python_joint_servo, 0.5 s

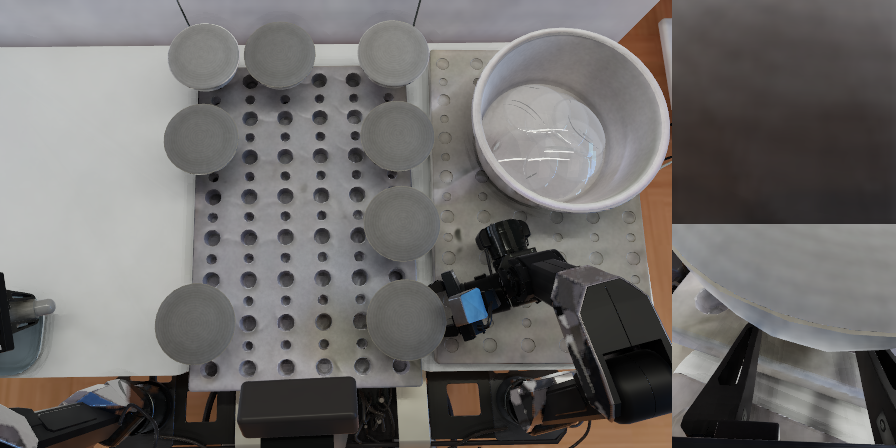R joints 13 100 -30 25 71 -101, 140 -139 51, -25 90 -34, 96 29 6, 56. L joints 45 87 -69 68 -11 -55, 160 449 91, 12 -14 -98, 98 19 9, 33. Camera 126 -9 868, 20 -1 -98, -2 -100 1
right.servo_j([0.235, 1.745, -0.530, 0.435, 1.234, -1.764])
right.gripper.move(0.056)
left.servo_j([0.789, 1.527, -1.205, 1.190, -0.188, -0.968])
left.gripper.move(0.033)

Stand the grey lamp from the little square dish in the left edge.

right.servo_j([-0.072, 1.749, -0.702, 1.057, 1.166, -2.262])
right.gripper.move(0.057)
left.servo_j([0.670, 1.392, -1.075, 1.046, -0.278, -0.831])
left.gripper.move(0.000)
